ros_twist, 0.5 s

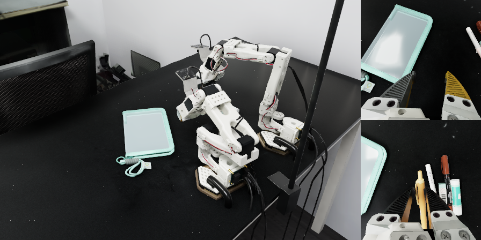R 219 -52 83, 32 9 -94, -2 -99 -10, 13. L 133 91 95, 62 -10 -78, -12 -99 3, 41. Camera -404 556 587, 63 -52 -58, -64 -77 0

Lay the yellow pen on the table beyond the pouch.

right_twist: {linear: {x: -0.005, y: -0.015, z: 0.057}, angular: {x: 0.20, y: 0.04, z: -0.64}}
right_gripper: {position: 0.000}
left_twist: {linear: {x: 0.018, y: -0.080, z: 0.090}, angular: {x: 0.06, y: -0.25, z: -0.61}}
left_gripper: {position: 0.040}
